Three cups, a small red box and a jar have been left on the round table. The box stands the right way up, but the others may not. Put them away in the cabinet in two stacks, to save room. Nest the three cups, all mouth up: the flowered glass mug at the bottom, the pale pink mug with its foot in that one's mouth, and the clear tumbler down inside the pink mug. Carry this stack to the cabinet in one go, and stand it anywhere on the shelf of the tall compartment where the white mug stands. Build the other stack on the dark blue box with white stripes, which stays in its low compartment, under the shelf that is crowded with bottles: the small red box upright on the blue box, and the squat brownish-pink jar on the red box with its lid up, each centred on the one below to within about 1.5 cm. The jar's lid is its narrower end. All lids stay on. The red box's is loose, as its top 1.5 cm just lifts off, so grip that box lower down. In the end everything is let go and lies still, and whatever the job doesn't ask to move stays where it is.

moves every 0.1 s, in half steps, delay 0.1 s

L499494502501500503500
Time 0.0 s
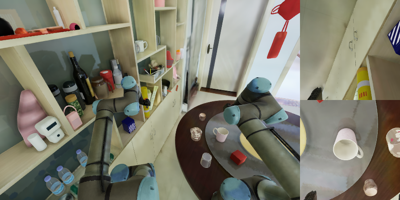C533 R623641413511588546402501521087 L472636439508587549401500516087

L497476512504498506500
L496450524511496511500
L495420537519494517500
L499394545526494522500
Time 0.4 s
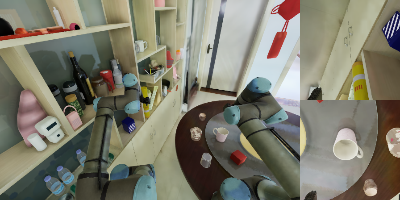C533 R623641413511588546402501521087 L472628443501584554401493514087

L504368554531490524500
L514346556536488522500
L525326554543484516500
L536314548547484511500
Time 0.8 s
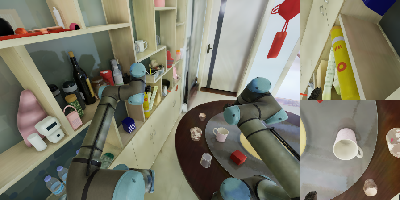C533 R623641413511588546402501521087 L473601452486569571403477503087

L545308536550482504500
L552308520552482500500
L555316504551482493500
L554330490548484488500
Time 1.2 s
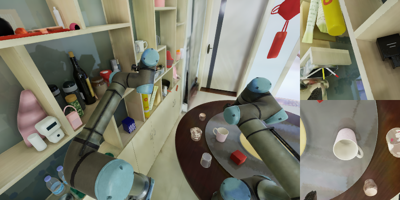C533 R623641413511588546402501521087 L481570457477546586404477486087

L549350477544486484500
L543376470538486481500
L535402469531488483500
L526430474523492486500
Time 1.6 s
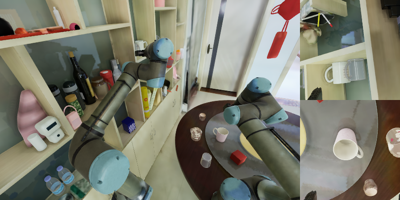C533 R623641413511588546402501521087 L490541452471522593404494471087

L516458483515496491500
L508482492506498496500
L501494498
hold
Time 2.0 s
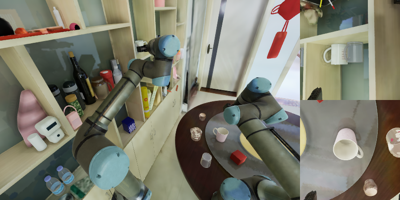C533 R623641413511588546402501521087 L492536450470517594405500469087

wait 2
R502504501
R506516502498496499500
R512536503496492500500
R518558503492488499500
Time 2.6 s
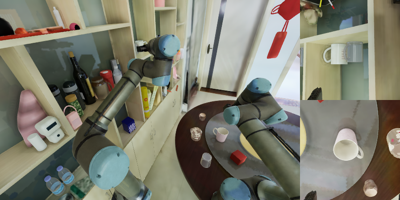C533 R624644413510589545402502519087 L492536450470517594405500469087

R525574502491486501500
R532588501489482500500
R539600495490478502500
R545610486490476502500
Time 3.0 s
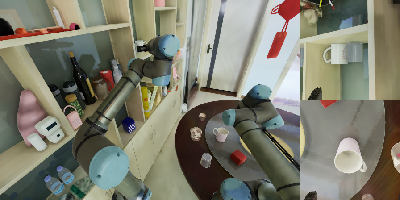C533 R629659413505592540400502507087 L492536450470517594405500469087

R549616477494476504500
R550620469496474505500
R547622459498472506500
R544620451501472507500
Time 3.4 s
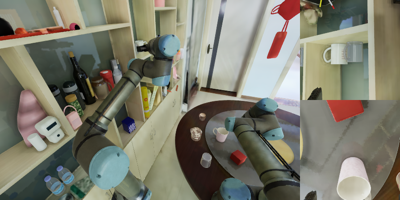C533 R637678409497593537400500493087 L492536450470517594405500469087

R538614445504474506500
R534606439508476506500
R527596435511476505500
R520586432514478504500
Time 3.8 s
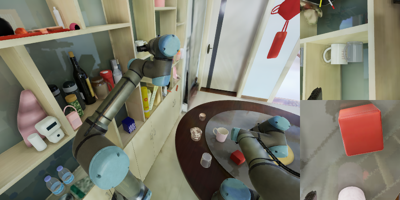C533 R644699398487591539403497476087 L492536450470517594405500469087

R511574437514480504500
R505562441514484502500
R502552449513486501500
R499540456512490498500
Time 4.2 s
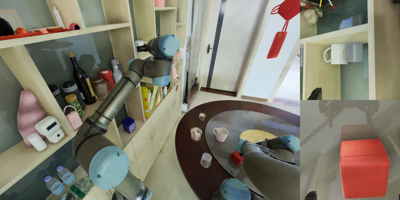C533 R646713386480587546407498463087 L492536450470517594405500469087

R498528469509492499500
R497516481506496500500
R499506493
hold
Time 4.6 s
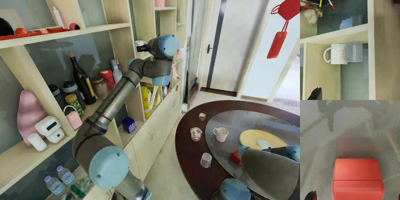C533 R646717382478585548408500460087 L492536450470517594405500469087

hold
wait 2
R494504508
R491510516500498500500
R488520519
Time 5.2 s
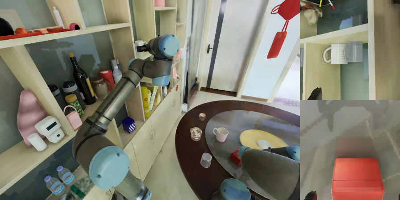C533 R645718383478585549409500460087 L492536450470517594405500469087

R491526516
R491528516
R493528517
R492528514
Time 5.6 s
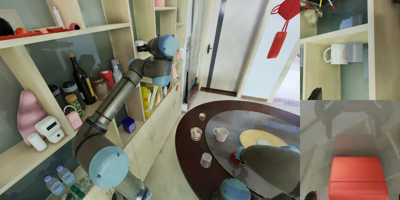C533 R643722386478585548409500459087 L492536450470517594405500469087

R492530514
R492530514
R494526515
R495522511
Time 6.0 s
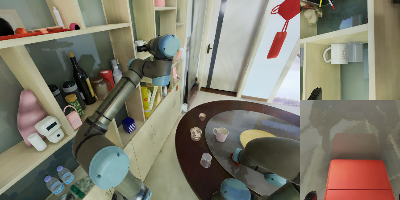C533 R642727389478585548409500459087 L492536450470517594405500469087

R495518511
R494516508
R495514507
R496512505
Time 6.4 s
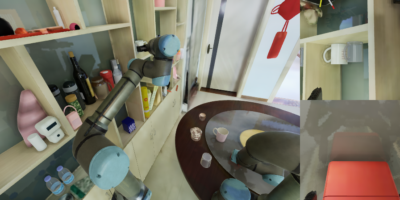C533 R641730391478585548409500459087 L492536450470517594405500469087

R498510504
R499504502500500500460
R500502500500500500460
R500500500500500500460
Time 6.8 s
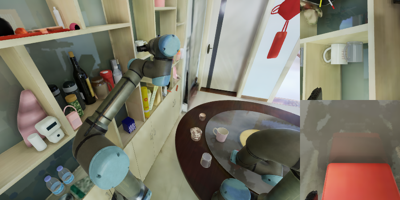C533 R641731391478585548409500459078 L492536450470517594405500469087

R500500500500500500460
R498500499500500500460
R498500499500500500460
R500492500
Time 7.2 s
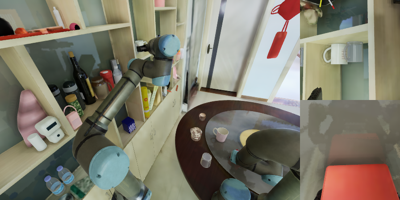C533 R641731391478585548409500459069 L492536450470517594405500469087

R500484500
R500466500
R500454500
R478448510
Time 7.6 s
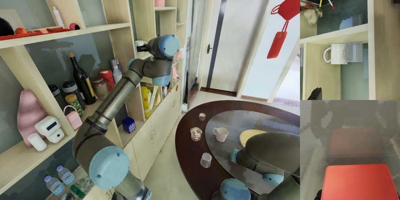C533 R641728391478585548409499459069 L492536450470517594405500469087

R455454520
R425450529
R413444533
R403436535
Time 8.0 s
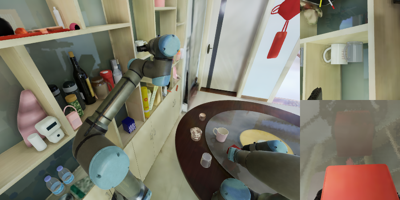C533 R629717395478585548409500459069 L492536450470517594405500469087

R403436535
R403436535
R405436536
R404434538
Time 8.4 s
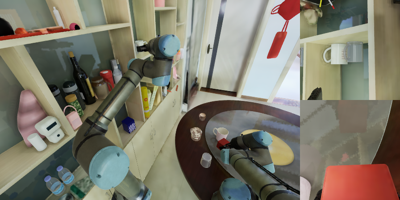C533 R614707401478585548409500459069 L492536450470517594405500469087

R404434538
R420446531
R438458524
R469478511
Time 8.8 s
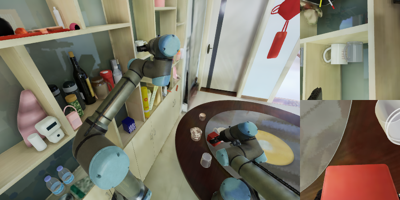C533 R598696407478585548409500459069 L492536450470517594405500469087

R487488505
hold
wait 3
R497494507
R484480524500496500490
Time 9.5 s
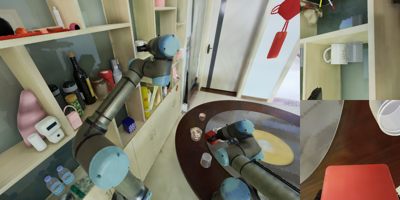C533 R595694408478585548409500459069 L492536450470517594405500469087

R463462547498494499490
R438442576498490499490
R413430598500488500490
R387424620500486500490
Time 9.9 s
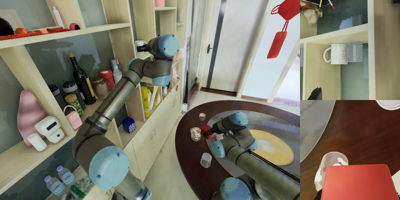C533 R587686418476585547411500455069 L492536450470517594405500469087

R357422633500484500490
R327428644498484499490
R296438644500482500490
R269452642500482500490
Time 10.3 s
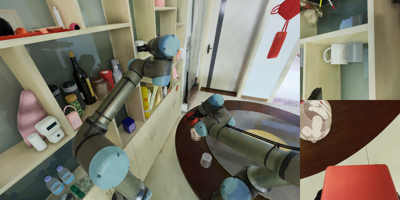C533 R555670446471585544416500445069 L492536450470517594405500469087

R244468629500480500490
R225488612500480500490
R215512589500480500490
R213530564500482500490
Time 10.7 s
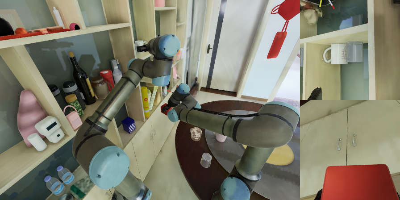C533 R506667468465585540424500435069 L492536450470517594405500469087

R219544540500482500490
R233554516501484498490
R258562498501484498490
R292562484500486500490
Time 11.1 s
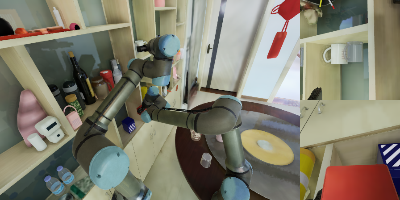C533 R456675473462585537431501427069 L492536450470517594405500469087

R332558477498488499490
R375546478500492500490
R424530484
R466516492
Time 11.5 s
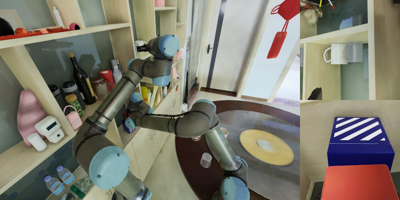C533 R431684469459585534436500423069 L492536450470517594405500469087

R490506498
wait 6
R500500500
R502502501
R503504503
R503506503
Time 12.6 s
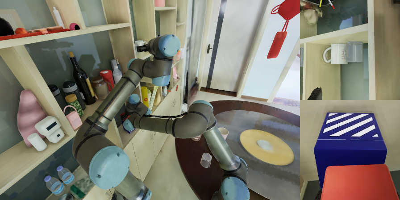C533 R430684469459585534436500423069 L492536450470517594405500469087

R505508504
R505508504
R505508504
R503508503
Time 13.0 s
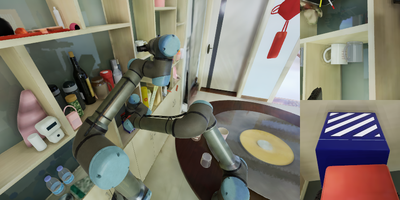C533 R430685470459585534436500423069 L492536450470517594405500469087

R503508503
R505508504
R505506504
R506506502
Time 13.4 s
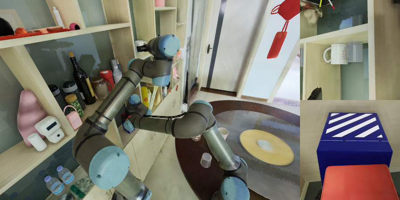C533 R430686471459585534436500423069 L492536450470517594405500469087

R504506502
R504506502
R502506501
R502506501
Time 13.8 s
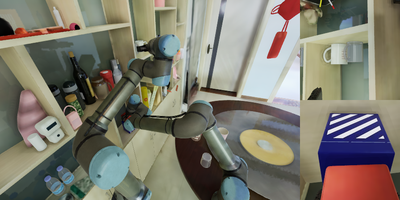C533 R430686471459585534436500423069 L492536450470517594405500469087

R502508501
R502508501
R503508499
R504508500
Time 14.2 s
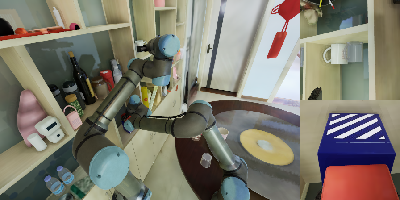C533 R430687471459585534436500423069 L492536450470517594405500469087

R504508500
R502506501
R502506501
R502508501
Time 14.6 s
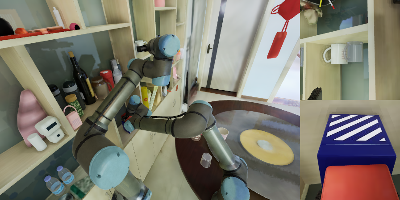C533 R430688471459584535436500423069 L492536450470517594405500469087

R500500500
hold
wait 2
R500500500500500500519
R500500500500500500519
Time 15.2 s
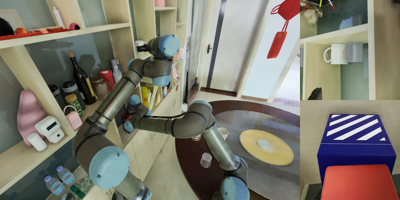C533 R430687471459585534436500423069 L492536450470517594405500469087

R500500500500500500519
R500500500500500500512
R507486494
R516470487
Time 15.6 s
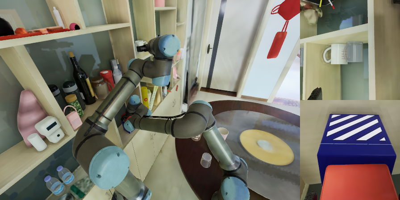C533 R430687471459585534436500423087 L492536450470517594405500469087

R540452471
R558446459
R571444454
R571444454
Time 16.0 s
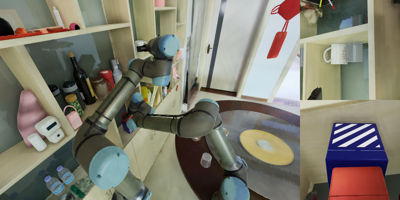C533 R439678465459585534436500423087 L492536450470517594405500469087

R547464472
R521484487
hold
hold
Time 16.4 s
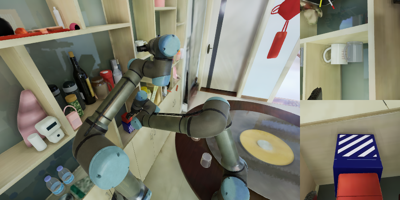C533 R445674461459585534436500423087 L492536450470517594405500469087

hold
R511510509502500496500
R542536535504504484500
R590574570505506467500
R642612601506508448500
R691632619506508433500
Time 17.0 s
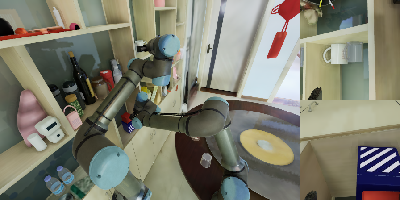C533 R459685471476589538435514425087 L492536450470517594405500469087

R735640627504506419500
R776638622497502410500
R683586575495500439500
R700576562490496437500
